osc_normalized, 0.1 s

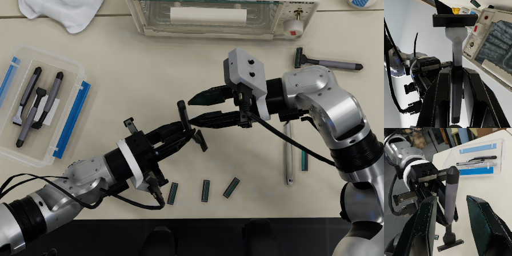R 288 12 173, -10 97 -24, 93 1 -37, 28. L 268 28 133, 47 -87 -15, 78 49 -40, 11. Camera 150 -6 842, 17 4 -99, -2 -100 -4

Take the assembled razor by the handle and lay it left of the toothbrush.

[-0.002, 0.010, -0.002, 0.000, 0.000, 0.000, 0.31, 0.000, 0.000, 0.000, 0.000, 0.000, 0.000, 1.00]
